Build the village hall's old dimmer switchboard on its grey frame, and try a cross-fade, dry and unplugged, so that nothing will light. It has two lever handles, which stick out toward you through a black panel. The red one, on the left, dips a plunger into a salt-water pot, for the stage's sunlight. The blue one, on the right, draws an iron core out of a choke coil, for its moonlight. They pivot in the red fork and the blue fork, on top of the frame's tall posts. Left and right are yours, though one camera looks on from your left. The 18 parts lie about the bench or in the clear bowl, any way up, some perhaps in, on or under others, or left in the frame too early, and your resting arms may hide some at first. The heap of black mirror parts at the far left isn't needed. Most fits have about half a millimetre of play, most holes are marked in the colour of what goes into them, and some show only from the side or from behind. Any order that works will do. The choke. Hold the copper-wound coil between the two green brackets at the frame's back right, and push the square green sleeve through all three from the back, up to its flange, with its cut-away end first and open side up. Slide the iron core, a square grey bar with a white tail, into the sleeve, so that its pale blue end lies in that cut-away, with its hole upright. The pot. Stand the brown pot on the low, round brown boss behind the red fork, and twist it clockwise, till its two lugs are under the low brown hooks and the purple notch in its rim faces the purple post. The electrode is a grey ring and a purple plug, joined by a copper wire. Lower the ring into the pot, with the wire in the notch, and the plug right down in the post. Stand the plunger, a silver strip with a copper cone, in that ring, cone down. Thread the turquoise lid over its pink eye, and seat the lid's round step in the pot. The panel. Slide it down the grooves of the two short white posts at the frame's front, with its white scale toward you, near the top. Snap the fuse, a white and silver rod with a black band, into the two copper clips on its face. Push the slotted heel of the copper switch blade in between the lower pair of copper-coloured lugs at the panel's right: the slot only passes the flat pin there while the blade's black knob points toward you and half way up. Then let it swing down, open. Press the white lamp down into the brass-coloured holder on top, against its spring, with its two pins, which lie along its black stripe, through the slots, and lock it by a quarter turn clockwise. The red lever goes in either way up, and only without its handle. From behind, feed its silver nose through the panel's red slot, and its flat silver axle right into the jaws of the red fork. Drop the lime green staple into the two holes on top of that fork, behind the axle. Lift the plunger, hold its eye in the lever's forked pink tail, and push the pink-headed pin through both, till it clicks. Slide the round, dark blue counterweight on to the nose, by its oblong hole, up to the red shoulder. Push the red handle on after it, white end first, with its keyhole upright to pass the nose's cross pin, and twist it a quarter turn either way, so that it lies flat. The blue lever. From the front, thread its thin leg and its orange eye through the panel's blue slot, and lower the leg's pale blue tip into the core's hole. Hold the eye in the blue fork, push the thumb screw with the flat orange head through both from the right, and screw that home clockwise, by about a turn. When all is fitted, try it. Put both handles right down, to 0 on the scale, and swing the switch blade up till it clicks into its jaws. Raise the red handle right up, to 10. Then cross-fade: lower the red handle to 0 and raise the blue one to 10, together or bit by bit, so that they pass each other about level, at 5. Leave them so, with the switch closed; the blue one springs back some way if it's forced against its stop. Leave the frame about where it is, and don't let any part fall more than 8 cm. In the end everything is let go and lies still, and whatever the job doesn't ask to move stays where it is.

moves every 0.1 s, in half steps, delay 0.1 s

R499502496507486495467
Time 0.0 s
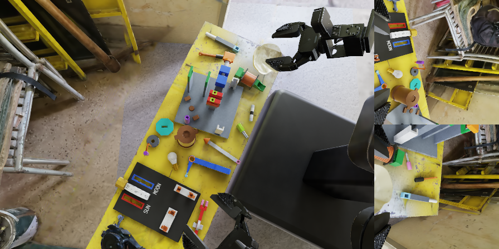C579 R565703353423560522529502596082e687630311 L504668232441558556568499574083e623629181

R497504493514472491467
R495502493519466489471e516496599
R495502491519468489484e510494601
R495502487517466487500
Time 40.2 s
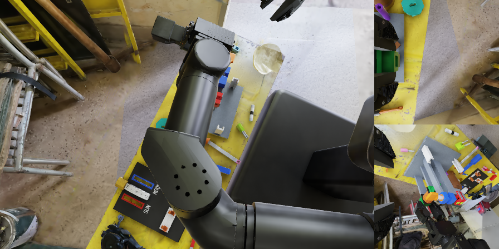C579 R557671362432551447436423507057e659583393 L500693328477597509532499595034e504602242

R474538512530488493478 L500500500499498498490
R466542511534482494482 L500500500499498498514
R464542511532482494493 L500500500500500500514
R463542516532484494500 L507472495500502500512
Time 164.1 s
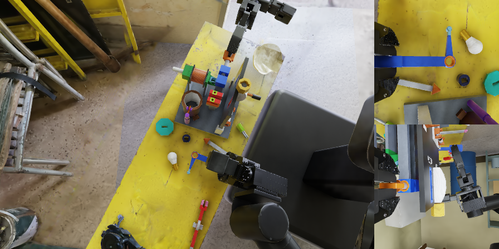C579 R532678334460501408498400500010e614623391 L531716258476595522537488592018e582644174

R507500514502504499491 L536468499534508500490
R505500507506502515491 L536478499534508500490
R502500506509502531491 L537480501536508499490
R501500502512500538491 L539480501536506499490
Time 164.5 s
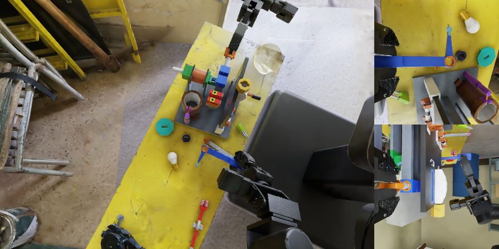C579 R533678336458500409508400496010e618623391 L539708262479583552544460581018e592629163

R503500501512500538491 L539480501534506500490e552440480
R501500502512500538491 L541480506534508500490
R501500502511500536491 L540480509536508499490
R501500502513500536491 L544478514535508497490
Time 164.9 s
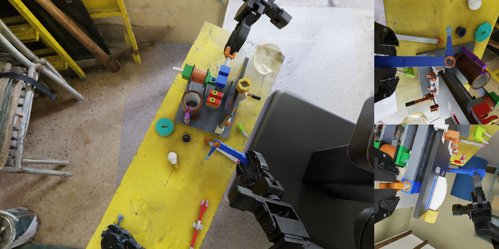C579 R533678336459497409532406488010e621624391 L545703264482568572548443566018e600619159

R501500502514502537491 L545478517535506497490
R501500502511502536491 L550474530535506497490
R501500502511500534491 L553474538533506498490
R501500502507500523491 L536480529523504500490
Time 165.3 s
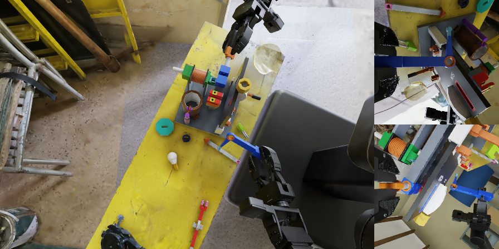C579 R533678336459495409555419480010e624625390 L555698269488547587551427546018e604616159

R501500502504500518491 L530482536515504501490
R501500502508500521491 L533476548515504501490
R501500502508500522491 L539470560519504499490e526522524
R501500502504500516491 L525480540513502500490e522516519
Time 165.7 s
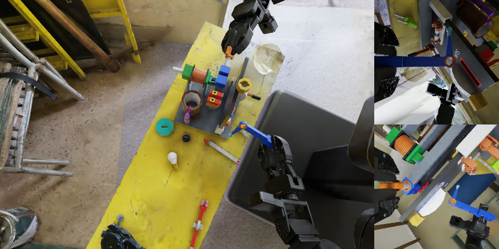C579 R533678336460494409567430476010e624627389 L562693278491535593553422535018e607619162

R501500502504500516491 L524482540508500499490
R501500502508500521491 L532480550509500501490
R501500502507500523491 L538470563511502500490
R499500503504500516491 L522480543508502499490
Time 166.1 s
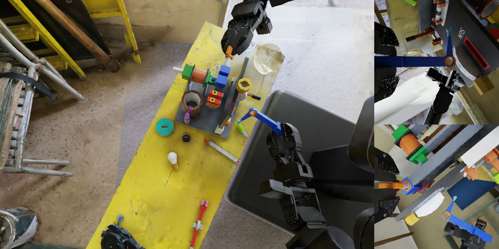C579 R533678336461492408576440473010e624629388 L568690287492529595553420529018e611622166

R498500501506500515491 L522478543509502501490
R498500501508500521491 L529478553511502500490
R499500503507500523491 L536472563513502500490
R499500503503500514491 L522482541509500501490
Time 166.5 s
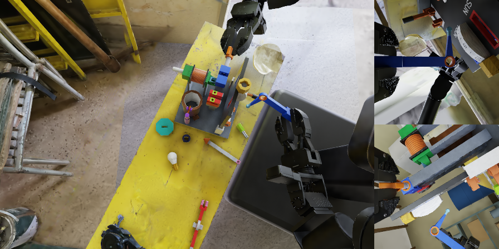C579 R533678336462491408583452471010e624631387 L574685296494523597553418523018e613626170

R499500503507500519491 L514486542517502500490
R499500503510500526491 L512488549523504500490
R499500503507500523491 L508488544519504499490
R499500503507500525491 L488498524523506500490
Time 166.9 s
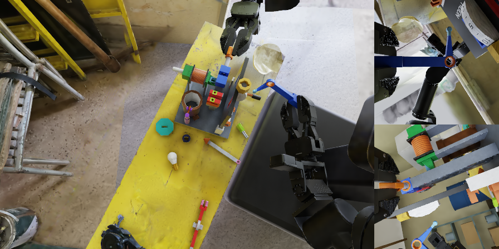C579 R533678336464490407590469469010e622635384 L578682306497510599553416510018e613633176

R499500503509500529491 L474506510530506501490
R499500503506502521491 L470512505522502502490
R499500503504502509491 L475508501517502500490
L478504500515502501490
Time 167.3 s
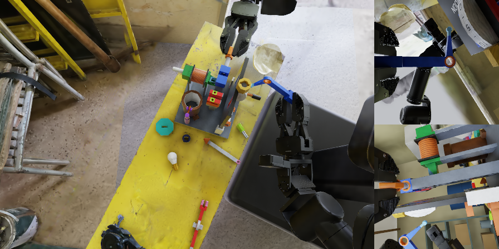C579 R533678336465489407593483467010e621637382 L575683307501495600553416495018e610640180

L478508500511502500490
L483504500509500501490
L485504499509500501490
L487504499508500499490
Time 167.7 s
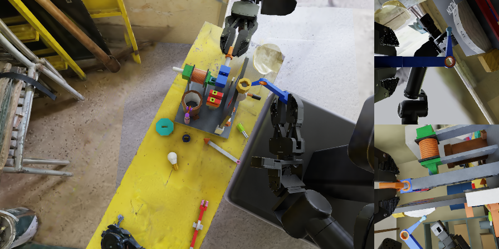C579 R533678336465489407593483467010e621637382 L572684307503487599553416487018e607644183

L485504499508500499490e476514505
L485502499509500501490e476514505
L494502500
hold
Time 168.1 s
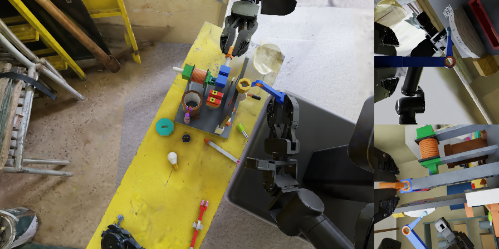C579 R533678336465489407593483467010e621637382 L570685307503481598553417482018e604646184

hold
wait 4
L489498504
L478498508
L472500511
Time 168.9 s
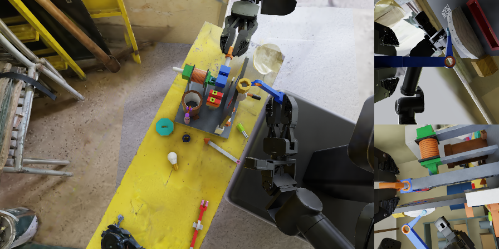C579 R533678336465489407593483467010e621637382 L569685307503481598553417482018e603647185

L469502509
L481502505
L482502504
L484504504
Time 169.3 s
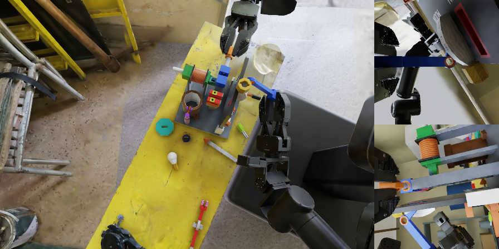C579 R533678336465489407593483467010e621637382 L564685309503481598553417482018e600649186

L481504505e479508501
L489504504e482506498
L494504502
L494506502
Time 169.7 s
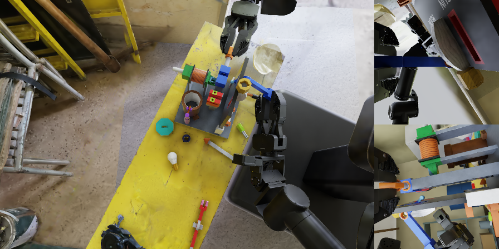C579 R533678336465489407593483467010e621637382 L561685310503480598553417482018e598650187

L492506501
L492506501
L492508501
L492508501
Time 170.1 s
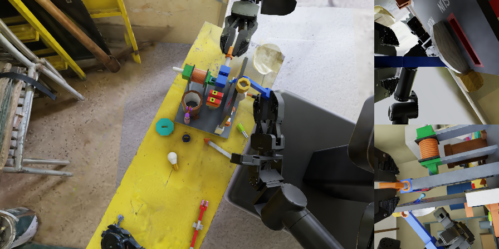C579 R533678336465489407593483467010e621637382 L560686310503481598553417482018e597651187

L496504501
hold
hold
hold
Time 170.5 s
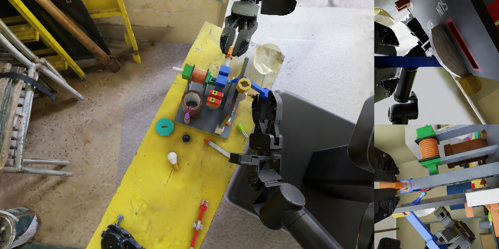C579 R533678336465489407593483467010e621637382 L560687310503481598553417482018e596651188

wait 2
L494502500
L488504502499502498490
L481500505498502494490
L477494507496500491490
L486494503
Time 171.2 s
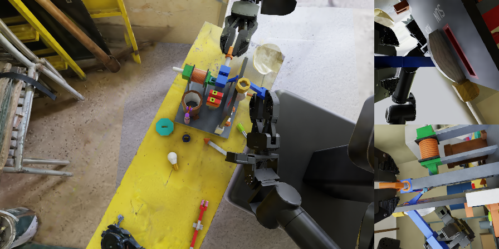C579 R533678336465489407593483467010e621637382 L557687311503482598550415483018e595652188

L490494502499500496490
L490496502498502494490
L486494503498502494490
L490496502
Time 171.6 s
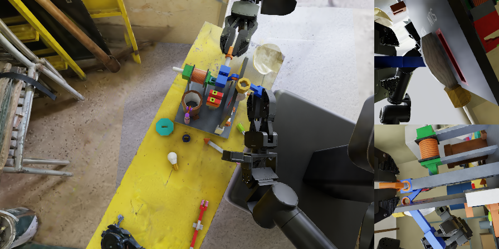C579 R533678336465490407593483467010e621637382 L555686312502483599546413484018e593652188

L494496500499500498490
L492496501499500496490
L490496502
L490496502499500496490
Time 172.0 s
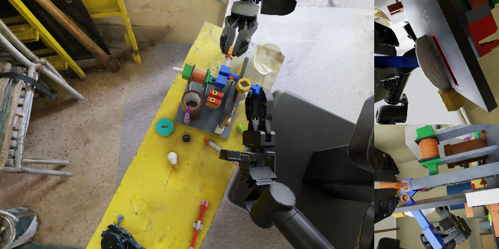C579 R533678336465490407593483467010e621637382 L553686312502484599544411484018e592652188

L488496502
L490496502
L497498499
hold
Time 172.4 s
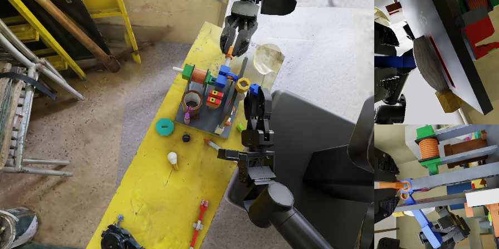C579 R533678336465490407593483467010e621637382 L552685313502484599542411485018e592653188

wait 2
L490498502499500496490
L482496504497502493490
L484498504
L486500503497500497490
L489504504496500495490
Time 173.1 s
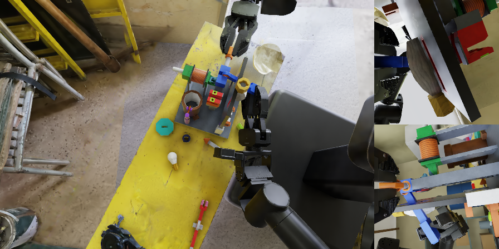C579 R533678336465490407593483467010e621637382 L550685314502486599539409486018e590653188

L491502504
L496506501
L500512500
L502512499
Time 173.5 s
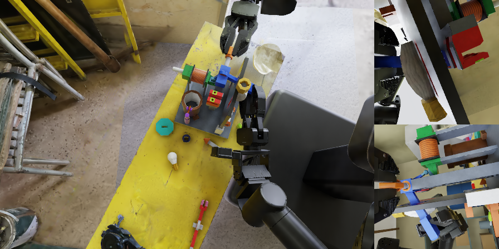C579 R533678336465490407593483467010e621637382 L548685314502487599537408487018e589653189

L500512500
L500512500
L500512500
L501508502
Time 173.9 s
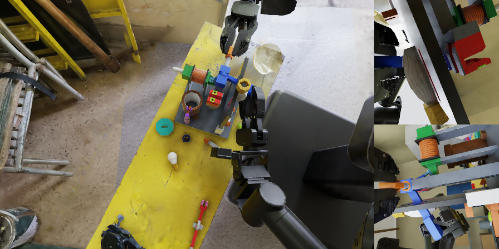C579 R533678336465490407593483467010e621637382 L548687314502487599537408487018e589654189

L501506502
hold
hold
hold
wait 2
